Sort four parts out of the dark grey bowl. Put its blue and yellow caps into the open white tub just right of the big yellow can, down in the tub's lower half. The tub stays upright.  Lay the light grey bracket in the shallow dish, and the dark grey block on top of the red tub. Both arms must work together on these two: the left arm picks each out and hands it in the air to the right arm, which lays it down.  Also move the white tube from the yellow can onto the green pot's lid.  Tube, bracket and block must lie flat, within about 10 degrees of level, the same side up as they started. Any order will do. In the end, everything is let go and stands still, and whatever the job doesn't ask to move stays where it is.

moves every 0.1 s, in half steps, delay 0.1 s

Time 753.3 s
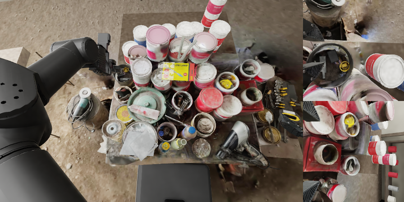C570 R632634293483556581598500520108e619623169 L449670356499594535600499505044e439566266

L506520518500476502500
L503510510500488500500
L499508510500490500500
L501508512500488500500
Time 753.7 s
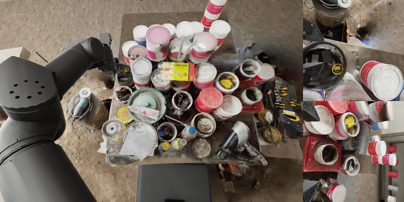C570 R632634293483556581598500520108e619623169 L450673359494594535598499518044e444570269

L505510510500488502500
L501510508500490502500
L503510508500490500500
L501508510500488500500
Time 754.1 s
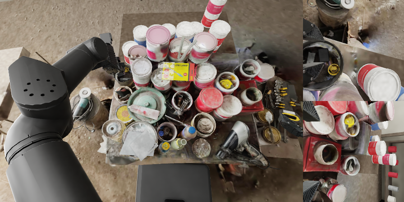C570 R632634293483556581598500520108e619623169 L451675360492594534597500525044e446572270

L501506508500490500500
L498504504
hold
hold
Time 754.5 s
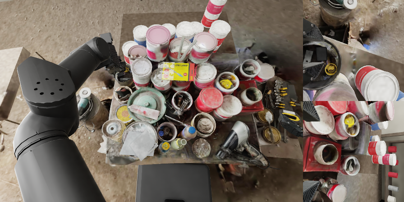C570 R632634293483556581598500520108e619623169 L451676361490594533596499529044e448573271

hold
hold
L502510504500502502460
L505522506502504502460
L505528506500504500466
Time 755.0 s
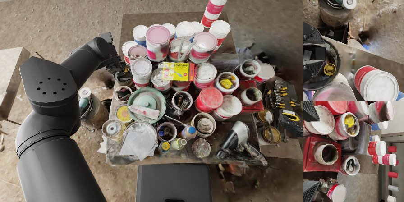C570 R632634293483556581598500520108e619623169 L452677363491593535596499528015e450574272

L496530502498502500485
L494526503
L494526501
L496522498
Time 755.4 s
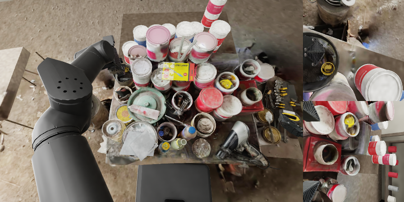C570 R632634293483556581598500520108e619623169 L452683364491593534596499528000e455577274

L498520498
L496518496
L496516496
L503514494500506502500
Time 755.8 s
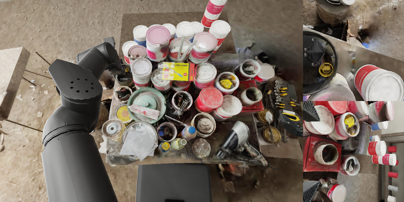C570 R632634293483556581598500520108e619623169 L452685365491593535596499528000e458579274

L509514491498514502500
L515514489496518500500
L519512488496518500500
L523512488496518500500
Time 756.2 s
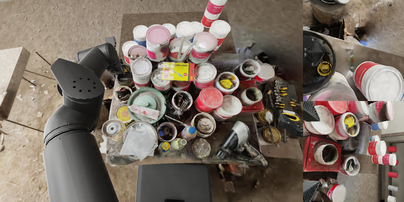C570 R632634293483556581598500520108e619623169 L452685366493593537598500519000e458579275

L525514488496518498500
L525514488496518498500
L525514486494518501500
L525514486494518501500
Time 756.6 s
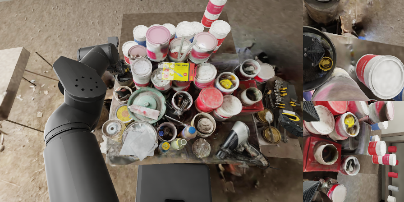C570 R632634293483556581598500520108e619623169 L455685366497593538600500508000e459578275

L525514486496516498500
L521514486496516498500
L523514486496516498500
L519514486496512500500
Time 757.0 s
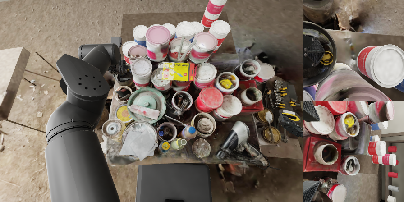C570 R632634293483556581598500520108e619623169 L457685367500593538600500499000e460578276

L517514484494508501500
L517502484494506499500
L515490485496504498500
L506470479494498499514
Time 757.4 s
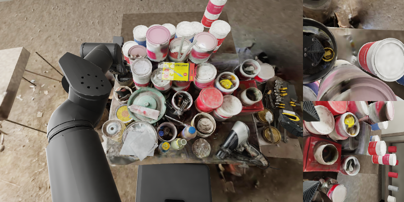C570 R632634293483556581598500520108e619623169 L460684365502593536600500495000e459576276

L498448482494492497510
L501456490498492496540
L501478492498494496540
L503494488496496496535
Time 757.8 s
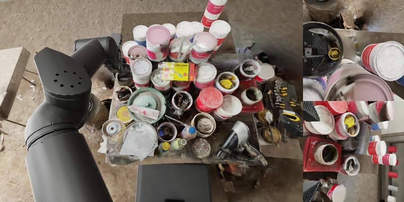C570 R632634293483556581598500520108e619623169 L459678361502595532600498500034e454572274

L499492490498496498518
L495490490498494498507
L497492490498494498500
L500494496
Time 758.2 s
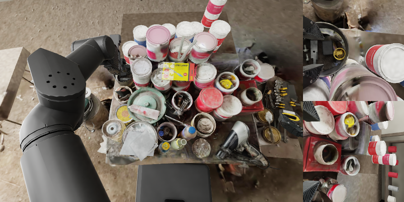C570 R632634293483556581598500520108e619623169 L459677359501595530600497504051e452571274

L500496500
L502496500
L500496500
L500496502
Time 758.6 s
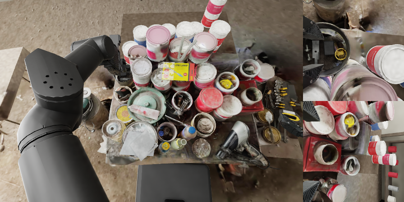C570 R632634293483556581598500520108e619623169 L459678358501595530600497504051e451571273

L500496504
L498496502
L500496502
L500496502
L500496502
L500496502
L500496502
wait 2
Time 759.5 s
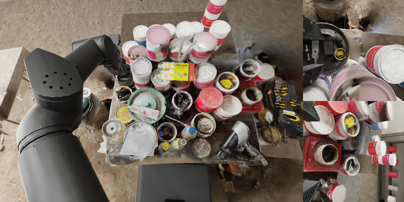C570 R632634293483556581598500520108e619623169 L459677359502595530600497505051e451571273

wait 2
L494510501500500502491
L488520501501498506491
L488532503499498506493
L494540501
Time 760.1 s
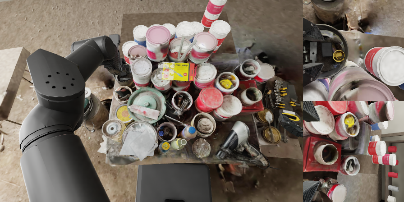C570 R632634293483556581598500520108e619623169 L458679360500595531600499505044e454573274

L496542502
L494544503
L494532501
L494520497
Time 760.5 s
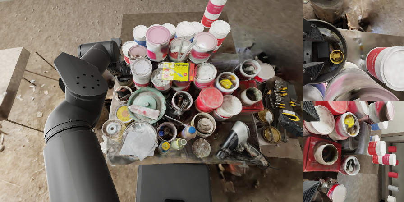C570 R632634293483556581598500520108e619623169 L458686361499595531600499505043e461578276

L496518496
L500516498
L498512496
L496508496
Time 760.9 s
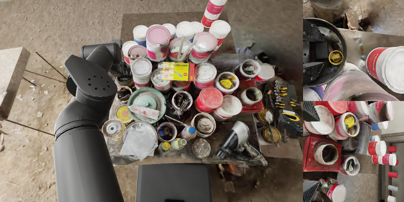C570 R632634293483556581598500520108e619623169 L458688361499595531600499505043e463580276

L498506496500500502483
L500504496500500502483e494500499
L500504496500500500487
L498504496498498500492
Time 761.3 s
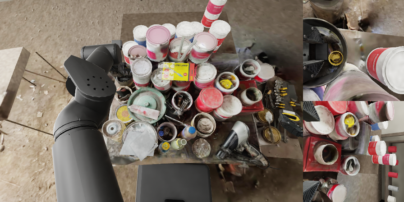C570 R632634293483556581598500520108e619623169 L458688361499595531600500505035e463580276

L498504496498498500492
L500504498500500500492
L500496496
L500486496
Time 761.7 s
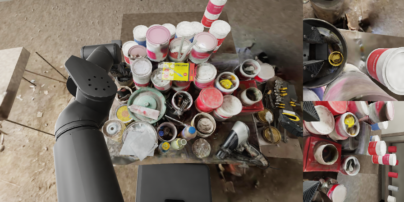C570 R632634293483556581598500520108e619623169 L457688361498595531600500505035e461579276

L501462494
L503444494
L503436494
L507436493
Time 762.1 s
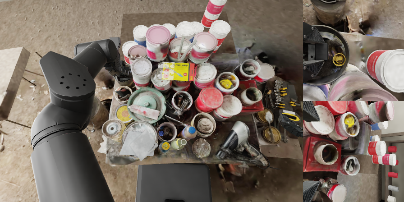C570 R632634293483556581598500520108e619623169 L457679359498595530600500506035e454573274

L506460495
L504484502
hold
hold
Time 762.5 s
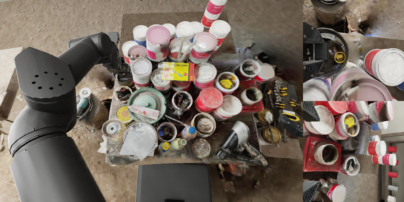C570 R632634293483556581598500520108e621623169 L457674359499595531600500506035e447568271

hold
R470502505500484496496 L497484486504512500490
R442504507499468492500 L492468475506526499490
R428508507497462490492 L487458467508532499490
R428510507497462490493 L493458465510532499490
R427508509497460490491 L504462459510532497490
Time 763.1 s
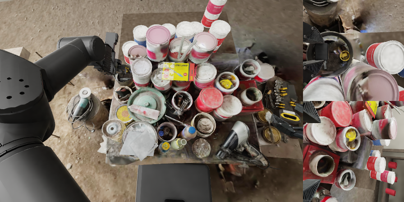C570 R619634295468558575590494543102e629620170 L455667353506593536599500485035e437563264

R429508509497460490493 L514464455508532497490
R429504511499462490492 L527466449508532499490
R429506509499462490494 L535468444510532499490
R429506509497462490492e561474553 L543472440508532497490
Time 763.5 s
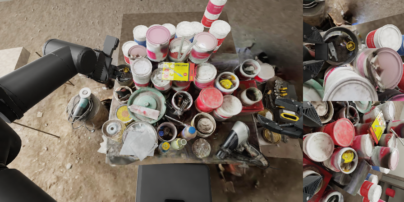C570 R605635296453562563575489566093e641615176 L460660343515591539593501462035e427559253

R433504510497462490494e558474561 L543472442508530497490
R457500508499476494500 L530482461506520499490
R457502508499476494494 L532484461506518499490
R442504507499470492495 L540480454506524499490
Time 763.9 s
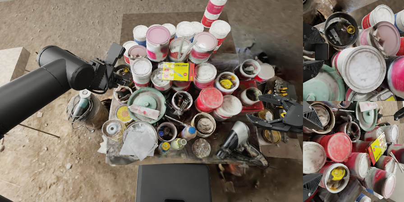C570 R594636298445565551559487580086e649612186 L466656334522589541585503447035e421558245

R459500508499476494500 L533486463504518498490
R457500508499476494494 L537486464504516498490
R447504509499470492495 L546484457506520499490
R457500508501476494500 L541488466504518500490
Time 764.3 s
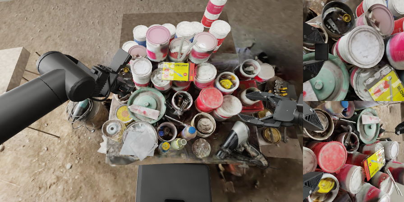C570 R583637299439569539541485590080e654609196 L475652326528587540577505436035e419558239

R459500510501476494494 L543490468504516500490
R449504509499472492495 L553488465504518500490
R459500510499476494500 L547492467504514500490
R459498510499476494494 L548492471504512500490
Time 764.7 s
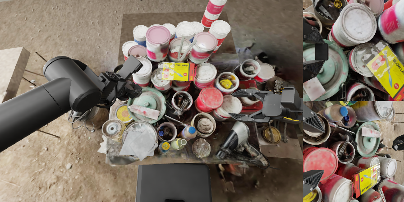C570 R574637300435571528525484596075e655607208 L484650320533586539569506428035e418558237

R453502510499474492495 L557492471504514500490
R455500510501476494500 L556494473502514498490
R455498508501476494494 L558494474502514498490
R453502508499474492495 L564496474504512500490
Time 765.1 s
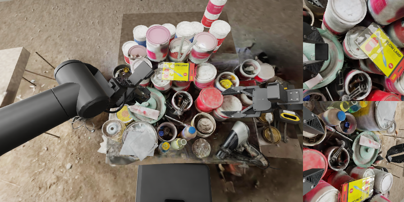C570 R566638301435574516507484599070e653605220 L494649315537585538563508423035e419558239

R453500510499474494500 L566496472504512500490
R453500510501474494494 L566496472502512500490
R451500511501474494495 L570496473502512500490
R453500508499476494500 L566496474502512498490
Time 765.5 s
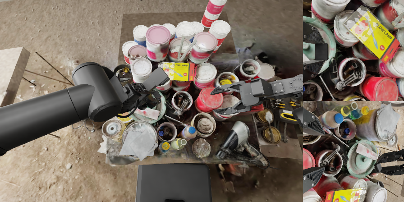C570 R557639302437577504487485598063e648605231 L507647310539584537556510418035e421557244

R453500510499474494494 L564496472502514498490
R453500510499474494495 L564496474502512500490
R455500510501478494500 L562496474502512500490
R472500507502486496500 L539498482502508500490
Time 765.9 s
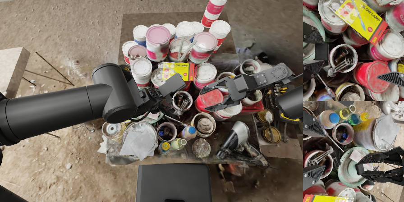C570 R548639303441580493470486595058e641603241 L519646306543583535549511414035e425557251

R478500504500488498495 L531500485502506500490
R480500506500488496495 L533500487
R476500504500488496500 L533498485500506498490
R480500504500490498500 L527498487500506498490
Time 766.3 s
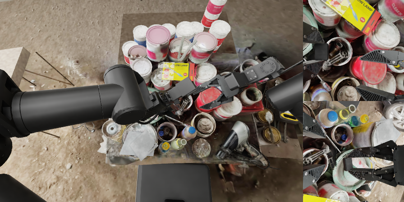C570 R543639304443581488462488592054e637602246 L525646303544583535547512412035e428557255

R486500503500492498500 L521500490
R490500503500494498500 L519500492502504500490
R490500503500494498500 L515500493
R490500503 L515500493
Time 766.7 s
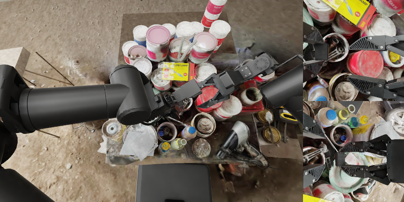C570 R541640304445582485458489590054e634601249 L528646302545582534545513411035e429557257

R490500503502496500500 L515500493
R490500501502494500500e499484514 L515500493500504500490
R494502501e501482514 L509500493
L506500495
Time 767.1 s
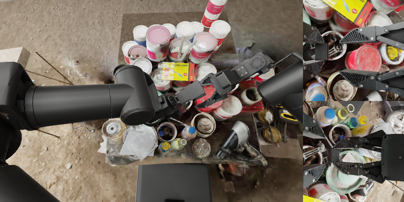C570 R539640304445582483455488589054e633600250 L530646301545582534543513411035e431557258

hold
hold
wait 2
R492508499
R486516497
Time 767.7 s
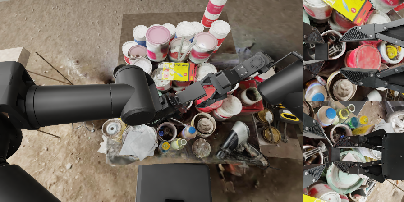C570 R539640305445582484455488589054e633600251 L531646301546582534543513411035e431557258

R486516497
R487514495
R488514497
R487514495
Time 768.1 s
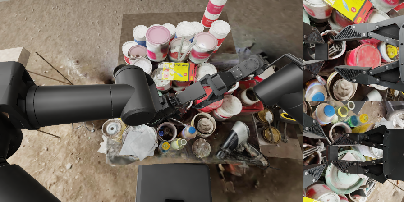C570 R537643304445582484455488589054e632600251 L531646301546582534543513411035e431557258

R490512497
R490512497
R490514497
R491512495
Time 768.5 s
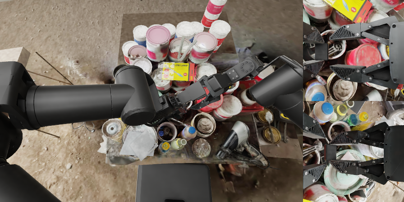C570 R535645304445582484455488589054e631601251 L531646301546582534543513411035e431557258

R494506497500498500470
R496502498500500500470
R498502498500500500477
R498500500500500500490
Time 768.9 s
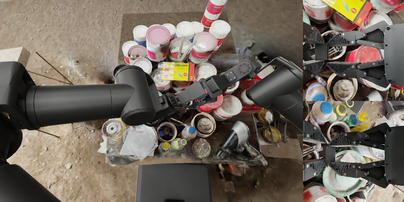C570 R535646303446582483455488588035e630602251 L530646301545582534543513411035e431557258

R498500500500500500490
R498500500500500500490
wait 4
L502500500500500498516
L500500500500500498516
L498500500500500500513
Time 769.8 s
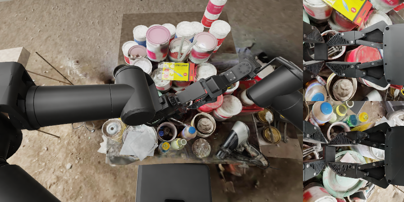C570 R534646303445582483455488588035e630602251 L531645301547582533543512410045e431557258

L494502503500498502505
L494502505
L493502507
L493502507
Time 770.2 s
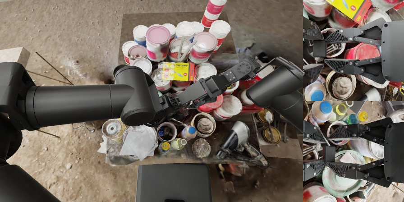C570 R534646303445582483455488588035e631601251 L531645300547582533543511411050e430556257

L493502507
R514484505 L478488500
R529470509500504502490 L461474494
R550476519496514504490 L443478509500498502500
R564492520493522507490 L432494526498496502500
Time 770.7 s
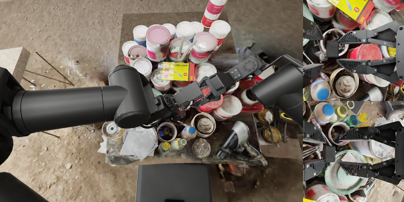C570 R539642305444581485458488590035e634601249 L526643298547583531542510410050e427556253

R558504515493520507490 L439502530500494504500
R553506513495518507490 L437508530498494504500
R556506515493520507490 L431512533496494502500
R564508518493524507490 L422516542496492504500
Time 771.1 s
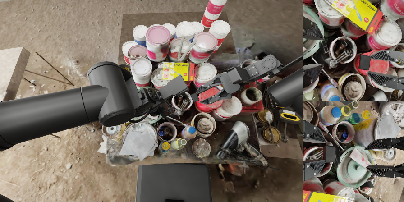C570 R551643309438578489472491596035e640601244 L514644303545584530544508411050e422556246

R539506512496516504490 L450512527498494504500
R539506510494514505490 L450510527498494504500
R547504512493518509490 L437512530496494502500
R566508520493524507490 L419516540494492505500
